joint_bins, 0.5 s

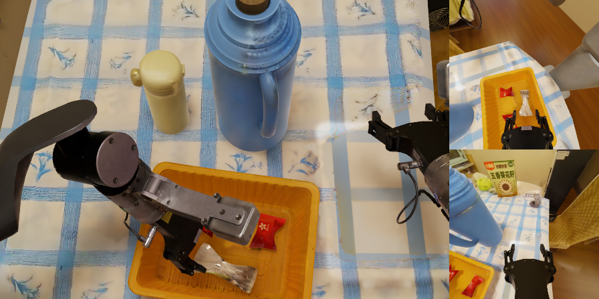R joints -6 19 0 -126 25 61 -7, 468 -236 184, 81 11 -57, 14 -99 0, 71. L joints -57 45 75 -108 -11 34 -70, 294 50 118, -22 -42 -88, -93 37 6, 54. Camera 149 -10 849, 38 4 -93, 1 -100 -4

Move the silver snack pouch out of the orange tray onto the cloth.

128 128 128 128 128 128 128 255 109 121 150 133 119 121 130 192
